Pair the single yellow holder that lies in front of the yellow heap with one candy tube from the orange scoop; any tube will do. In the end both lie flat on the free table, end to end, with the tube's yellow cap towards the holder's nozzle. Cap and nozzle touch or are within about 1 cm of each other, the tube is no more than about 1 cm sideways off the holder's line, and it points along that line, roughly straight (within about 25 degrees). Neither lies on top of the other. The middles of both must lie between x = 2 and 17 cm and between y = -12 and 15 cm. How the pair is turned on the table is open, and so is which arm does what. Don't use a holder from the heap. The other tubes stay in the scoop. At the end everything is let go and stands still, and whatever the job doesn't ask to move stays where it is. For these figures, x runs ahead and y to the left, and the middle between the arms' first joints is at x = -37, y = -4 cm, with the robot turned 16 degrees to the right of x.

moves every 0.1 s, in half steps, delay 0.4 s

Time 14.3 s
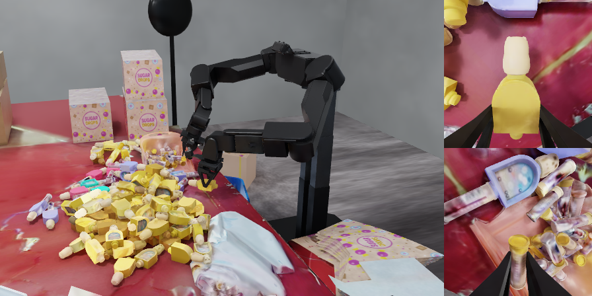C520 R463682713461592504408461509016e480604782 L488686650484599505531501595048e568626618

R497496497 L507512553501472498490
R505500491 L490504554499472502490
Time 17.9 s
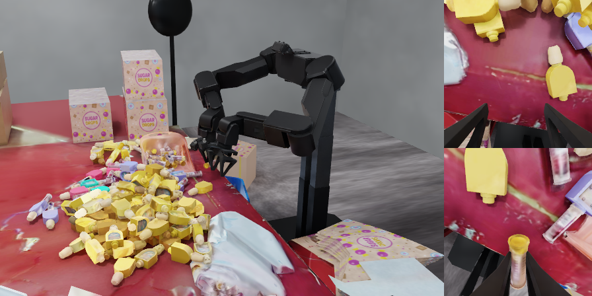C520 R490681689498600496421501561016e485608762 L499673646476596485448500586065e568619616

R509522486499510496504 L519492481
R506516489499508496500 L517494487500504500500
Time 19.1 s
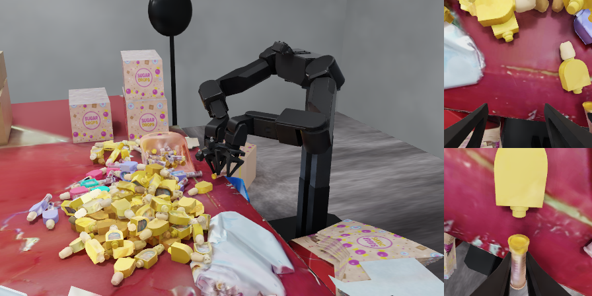C520 R498689681503600493426507567016e490617754 L504671641473595486454500589065e577615611

R494512506503504499504
R497508503
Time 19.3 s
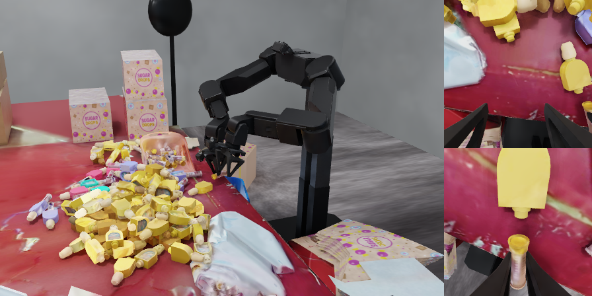C520 R498689680503600493426507567016e490617754 L504670641473595486454500589065e578614611

R499506502501502498490
hold
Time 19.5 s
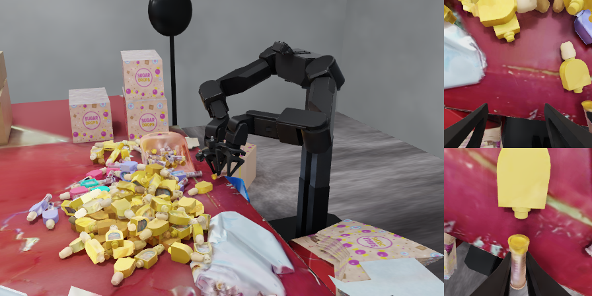C520 R498689680503600493426507567016e490617754 L504670641473595486454500589065e578614611

R501502503500500500504
hold
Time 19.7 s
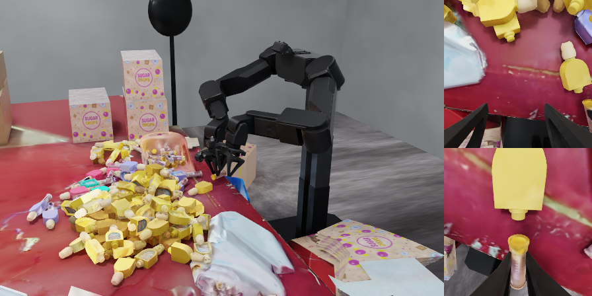C520 R497690680503600494427507568016e490617754 L504670641473595486454500589065e578614611

hold
R496510492500500500490
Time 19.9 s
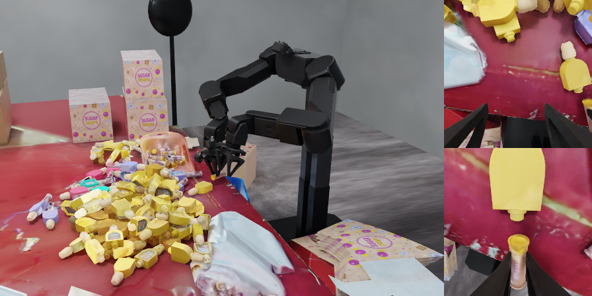C520 R497690681504600494427507568016e490617754 L504670641473595486454500589065e578614611

R493520483
R491524484499502502504
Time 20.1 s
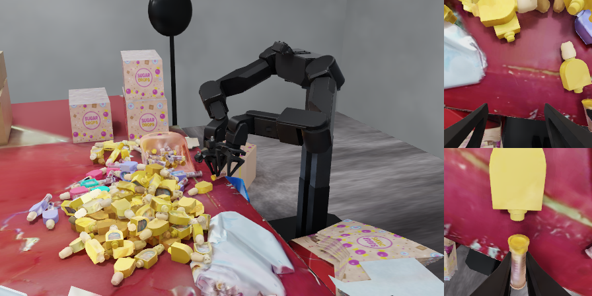C520 R497690681504600494428507569016e490617754 L504670641473595486454500589065e578614611

R496522488
R494516494500500500490
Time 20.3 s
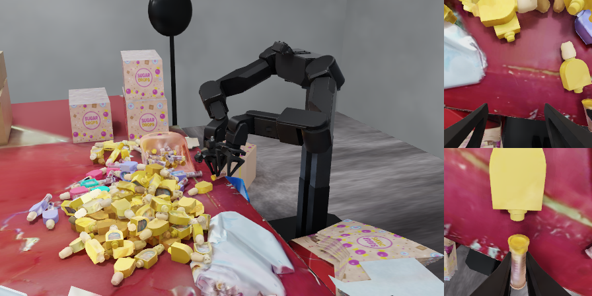C520 R497690680504600493427507568016e490618754 L504670641473595486454500589065e578614611

R494510494
R496504494501500503504
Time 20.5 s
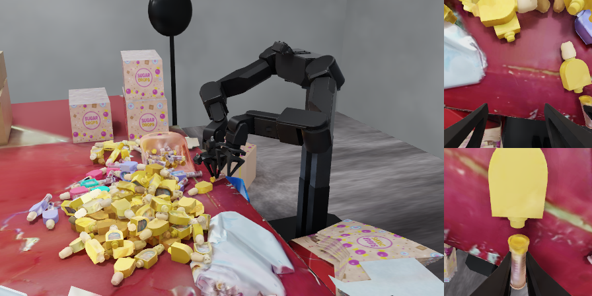C520 R496693679504600493428508568016e491619753 L504670641473595486454500589065e578614611

R499502496
R503500497
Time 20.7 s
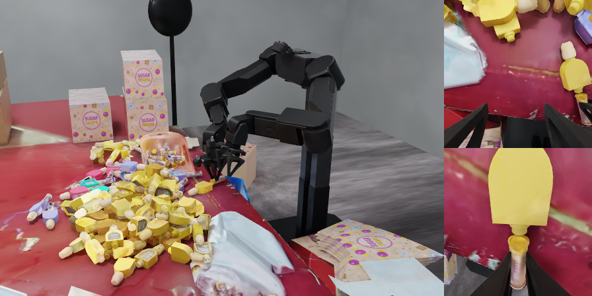C520 R496694678504600493428508569016e492620752 L504670641473595486454500589065e578614611

R501502498501500503490
hold
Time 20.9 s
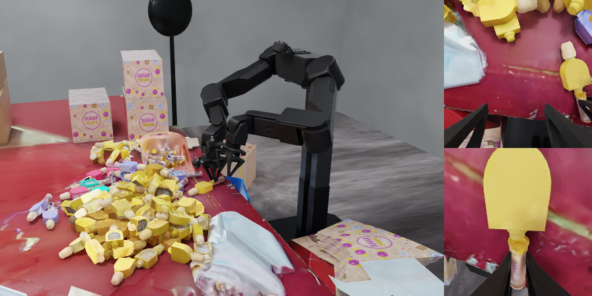C520 R495695678504600493428508569016e492620752 L504670641473595486454500589065e578614611

R503502497499498502504
R501500498499500502520
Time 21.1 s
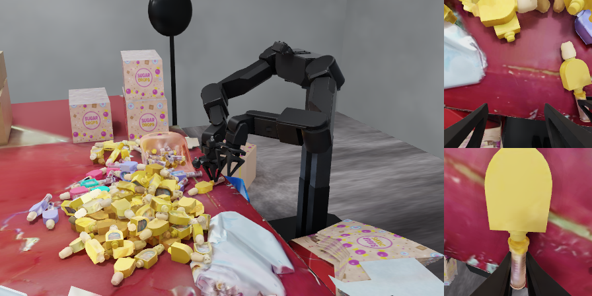C520 R495695678504600493428508569016e492620751 L504670641473595486454500589065e578614611

R500500500500500500520
R501500498500498500513
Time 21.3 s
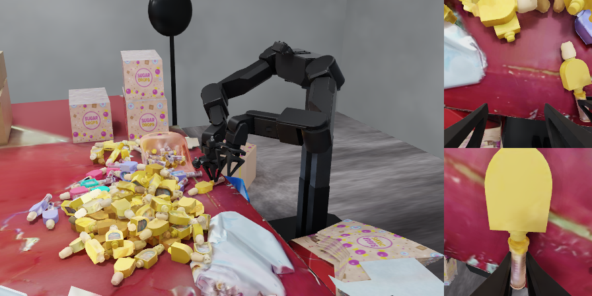C520 R495695678504600493428508569016e492620751 L504670641473595486454500589065e578614611

hold
hold
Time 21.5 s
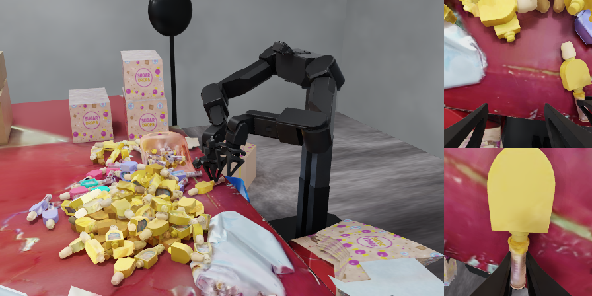C520 R495695677504600493428508569018e492620751 L504670641473595486454500589065e578614611

hold
hold
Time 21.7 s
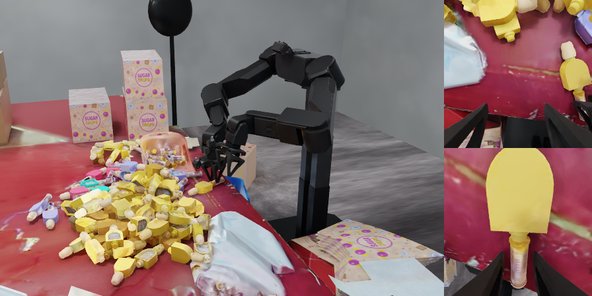C520 R495695677504600493428508569033e492620751 L504670641473595486454500589065e578614611

R500490500
R500480500
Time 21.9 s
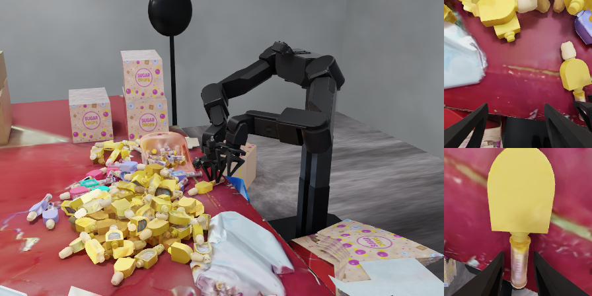C520 R495695677503600493428507569034e492620751 L504670641473595486454500589065e578614611

R497456501500500500505
R496436505498500499505
R480408514495498502508
R472400531496498501505
R461418539497500501505
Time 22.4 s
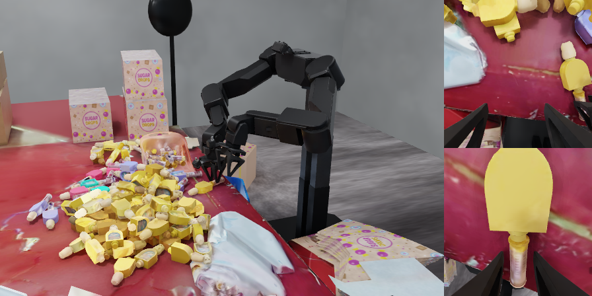C520 R495695678504600494428507569035e492619751 L504670641473595486454500589065e578614611

R467438533
R490466518
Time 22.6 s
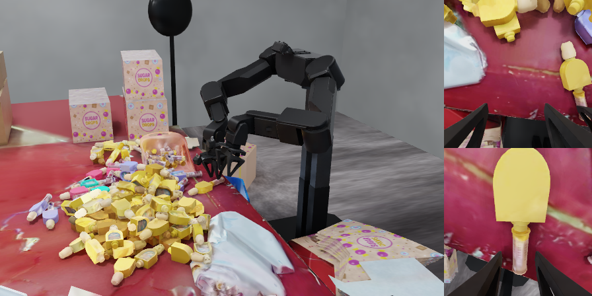C520 R496689678503600495427506569039e491616751 L504670641473595486454500589065e578614611

R497480508
R496486505
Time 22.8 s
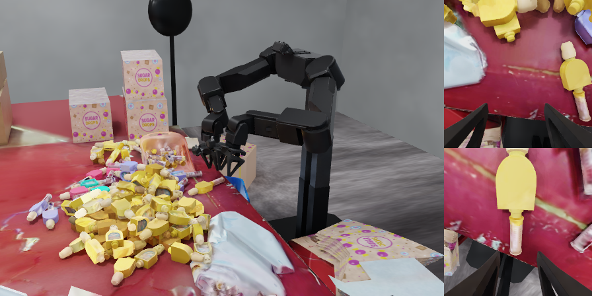C520 R493681681503600494427506568042e488611754 L504670641473595486454500589065e578614611

R494486506
R494486506
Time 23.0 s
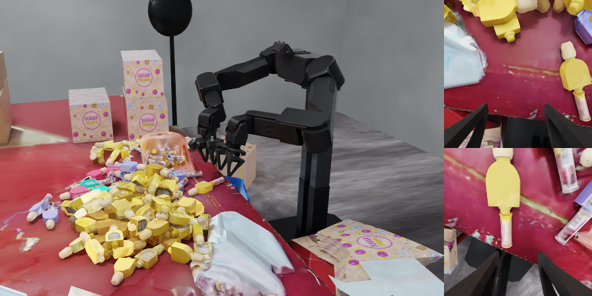C520 R491677683502600494427506568044e486608757 L504670641473595486454500589065e578614611

R494486506
R492488504
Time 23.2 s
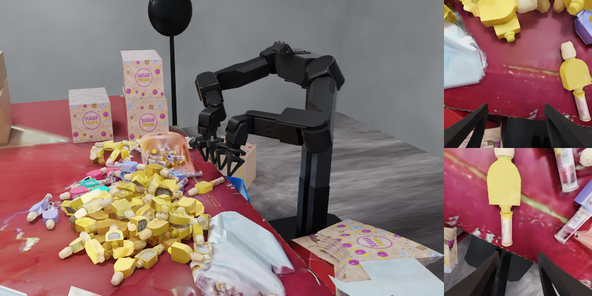C520 R491677683502600494427506568044e486608758 L504670641473595486454500589065e578614611

R495492502
hold
hold
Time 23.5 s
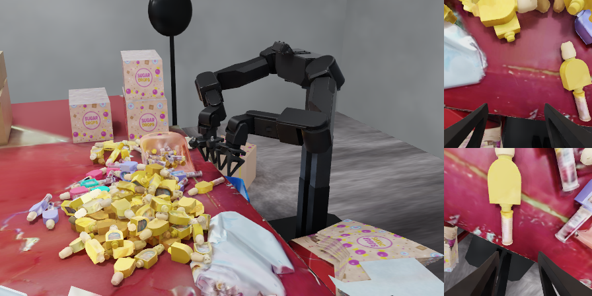C520 R491676684503600494427506568044e486607758 L504670641473595486454500589065e578614611

hold
hold
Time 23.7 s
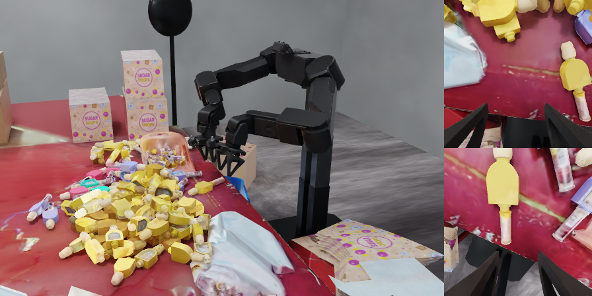C520 R491675684503600493427507568044e486607759 L504670641473595486454500589065e578614611

hold
hold
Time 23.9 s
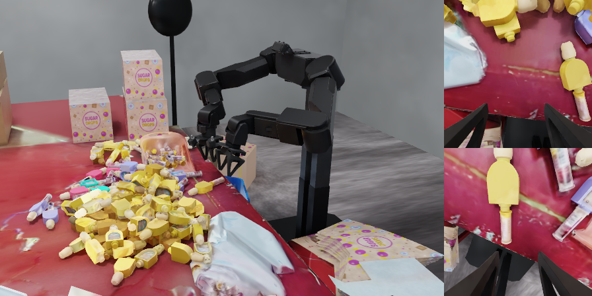C520 R491675684503600493427507568044e485607759 L504670641473595486454500589065e578614611

hold
hold
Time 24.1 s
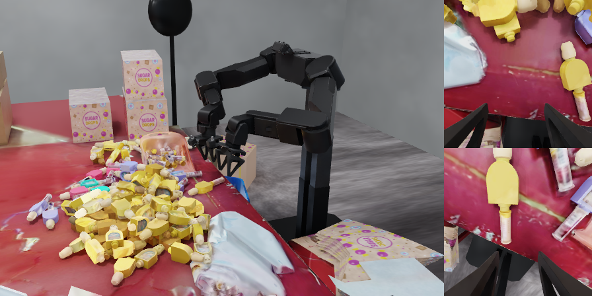C520 R491675684503600493427507568044e485607759 L504670641473595486454500589065e578614611

hold
hold
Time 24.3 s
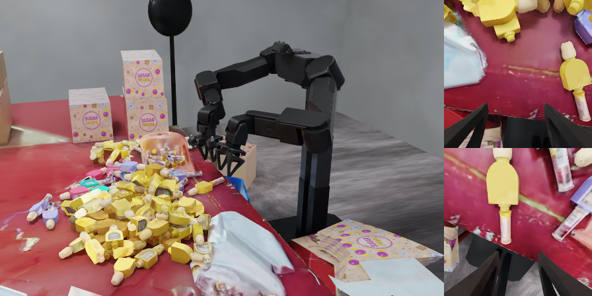C520 R490675684503600493427507568044e485607759 L504670641473595486454500589065e578614611

hold
hold
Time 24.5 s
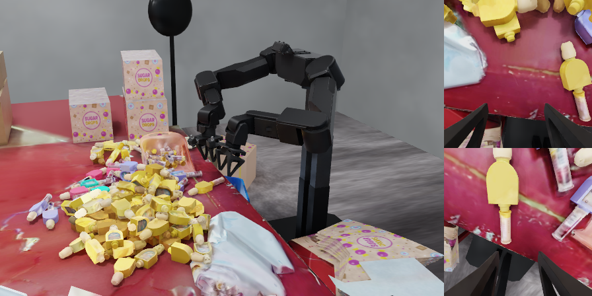C520 R490675684503600493427507568044e485607759 L504670641473595486454500589065e578614611

hold
hold
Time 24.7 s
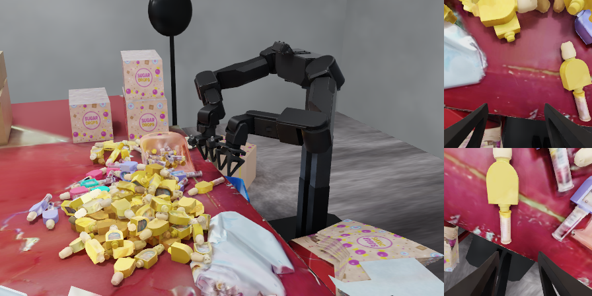C520 R490675684503600493427507568044e485607759 L504670641473595486454500589065e578614611

hold
hold
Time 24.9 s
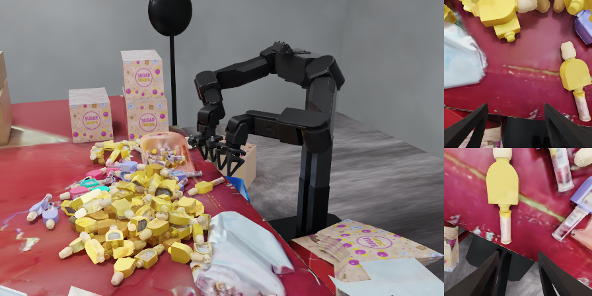C520 R490675684503600493427507568044e485607759 L504670641473595486454500589065e578614611

done
